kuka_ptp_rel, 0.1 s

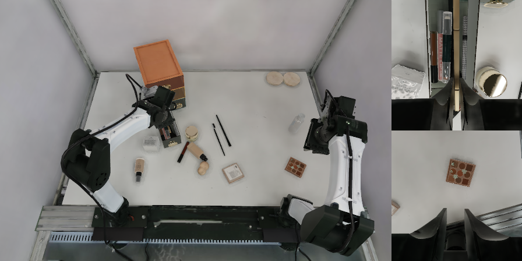R joints -19 63 64 -67 0 0, 202 -374 196, 40 -14 -91, -33 -94 0, 23. L joints -28 95 68 -32 -19 -47, 361 151 112, 58 6 -81, 36 -91 19, 6. Camera -171 12 940, 51 2 -86, 1 -100 -1

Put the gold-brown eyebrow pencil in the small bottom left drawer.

L: PTP_REL {A1 -0.11, A2 0.16, A3 -0.20, A4 0.35, A5 -0.22, A6 -0.18}
L: GRIP(0.0)
